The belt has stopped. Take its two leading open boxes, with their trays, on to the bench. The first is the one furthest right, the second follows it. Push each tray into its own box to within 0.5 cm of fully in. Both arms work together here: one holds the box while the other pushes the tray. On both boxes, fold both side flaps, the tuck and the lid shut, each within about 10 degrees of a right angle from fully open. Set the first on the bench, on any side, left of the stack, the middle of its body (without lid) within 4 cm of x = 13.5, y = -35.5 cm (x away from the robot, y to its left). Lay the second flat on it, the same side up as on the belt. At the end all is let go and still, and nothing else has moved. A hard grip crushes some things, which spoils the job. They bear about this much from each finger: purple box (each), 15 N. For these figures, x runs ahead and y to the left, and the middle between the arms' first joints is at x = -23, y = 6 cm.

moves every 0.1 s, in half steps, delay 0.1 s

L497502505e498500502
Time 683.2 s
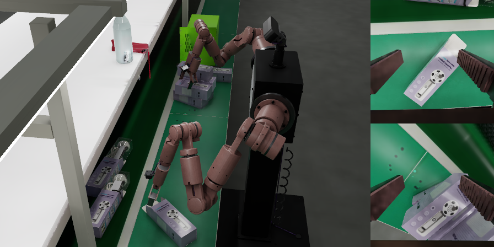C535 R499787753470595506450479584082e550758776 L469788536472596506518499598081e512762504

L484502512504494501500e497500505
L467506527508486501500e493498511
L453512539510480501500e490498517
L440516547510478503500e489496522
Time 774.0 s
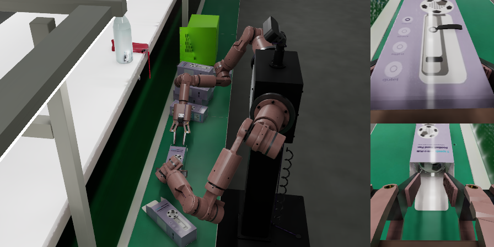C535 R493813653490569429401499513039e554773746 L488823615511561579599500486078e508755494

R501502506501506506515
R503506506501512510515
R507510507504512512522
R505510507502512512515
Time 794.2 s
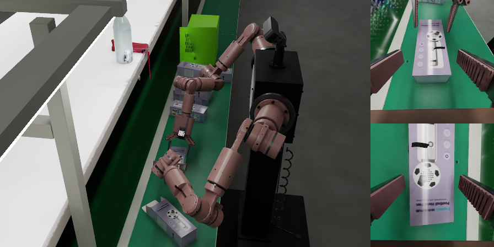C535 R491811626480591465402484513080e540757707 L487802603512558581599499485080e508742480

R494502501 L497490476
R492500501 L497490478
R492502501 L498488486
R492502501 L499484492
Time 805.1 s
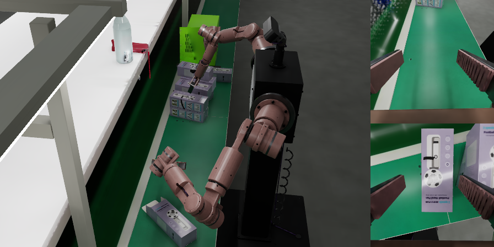C535 R509783733465593513537501593080e536738777 L486795596512558581599499485080e510735475

hold
hold
hold
hold
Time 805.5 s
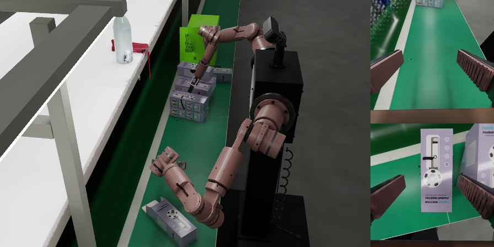C535 R509783734465593513538501593080e536738777 L486795596512558581599499485080e510735475

hold
hold
hold
hold
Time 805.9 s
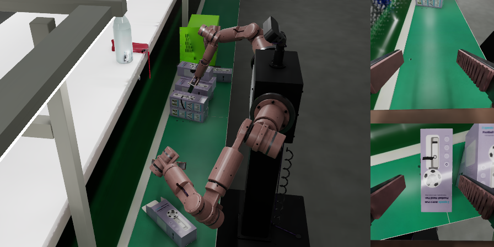C535 R509783734465593513538501593080e536737777 L486795596512558581599499485080e510735475

hold
hold
hold
hold
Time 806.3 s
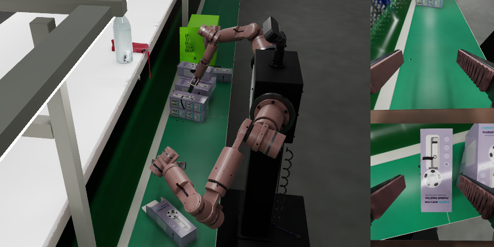C535 R509783734465593513538501593080e536737777 L486795596512558581599499485080e510735475

hold
hold
hold
hold
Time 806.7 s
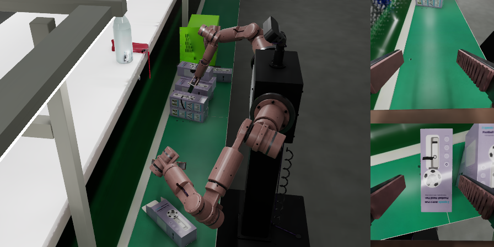C535 R509783734465593513538501593080e536737777 L486795596512558581599499485080e510735475

done
